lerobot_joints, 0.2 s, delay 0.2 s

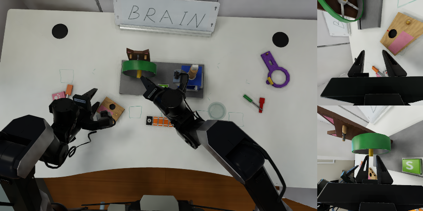R joints 44 139 -65 -57 -5 65, 423 62 88, 71 59 -38, -2 -52 -85, 23. L joints -12 120 -18 -67 -7 82, 365 226 60, 70 -30 -65, -68 -1 -73, 53. Camera 195 14 951, 17 1 -99, 3 -100 0
{"right_j1.pos": 43.9, "right_j2.pos": 139.1, "right_j3.pos": -65.1, "right_j4.pos": -56.9, "right_j5.pos": -5.2, "right_j6.pos": 64.8, "right_grip.pos": 24, "left_j1.pos": -12.2, "left_j2.pos": 119.9, "left_j3.pos": -18.1, "left_j4.pos": -67.3, "left_j5.pos": -7.2, "left_j6.pos": 81.5, "left_grip.pos": 54}

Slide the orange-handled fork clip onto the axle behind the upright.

{"right_j1.pos": 43.9, "right_j2.pos": 139.1, "right_j3.pos": -65.1, "right_j4.pos": -56.9, "right_j5.pos": -5.2, "right_j6.pos": 64.8, "right_grip.pos": 24, "left_j1.pos": -9.4, "left_j2.pos": 118.9, "left_j3.pos": -17.2, "left_j4.pos": -65.8, "left_j5.pos": -6.3, "left_j6.pos": 66.0, "left_grip.pos": 55}
